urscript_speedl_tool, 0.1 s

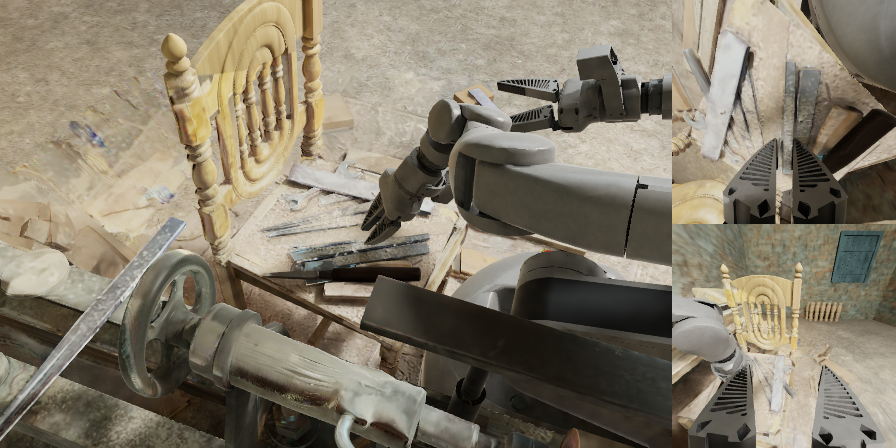R 291 694 860, -86 36 35, 37 -1 93, 119. L 70 938 760, -40 91 7, 16 14 -98, 27. Camera 981, 0 77 64, 100 0 0

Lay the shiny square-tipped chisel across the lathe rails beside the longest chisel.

speedl(in_tool([0.000, 0.000, 0.000, 0.00, 0.00, 0.00]), a=5) # right
rq_move(2) # right
speedl(in_tool([-0.015, -0.001, -0.004, 0.00, 0.00, 0.00]), a=5) # left
rq_move(198) # left
